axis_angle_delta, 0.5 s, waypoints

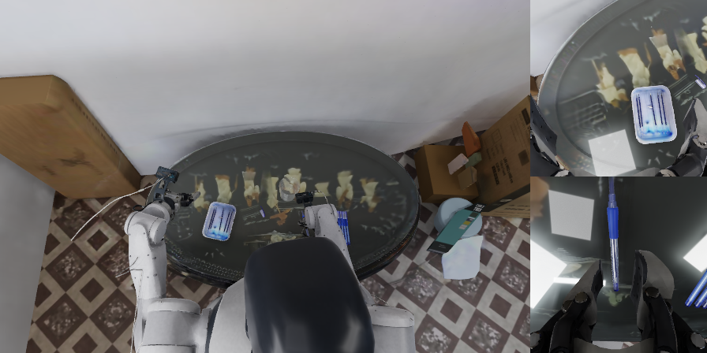R 410 -141 51, 19 4 -98, 22 -98 0, 27. L 458 339 291, 78 -23 -58, -26 -97 4, 126. Camera 19 53 1379, 41 0 -91, 3 -100 2

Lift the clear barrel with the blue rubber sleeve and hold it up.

right position: -0.1 0.1 -0.8; rotation: -0.42 0.91 0.01 1.2; gripper: 2.6
